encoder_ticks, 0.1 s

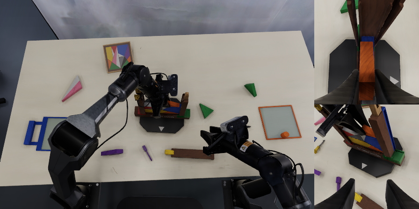R joints 16 41 -29 35 41 -18, 179 -157 224, 56 54 -63, 40 -84 -36, 33. L joints -30 116 -93 -29 62 72, 319 -33 142, -6 -46 -89, -100 9 2, 15. Camera 7 6 907, 37 0 -93, -3 -100 -1
2232,2512,1723,2443,2519,1845,33,1704,3362,995,1723,2756,2864,15

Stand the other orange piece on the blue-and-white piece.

2232,2512,1723,2443,2519,1845,34,1707,3354,991,1711,2756,2871,0
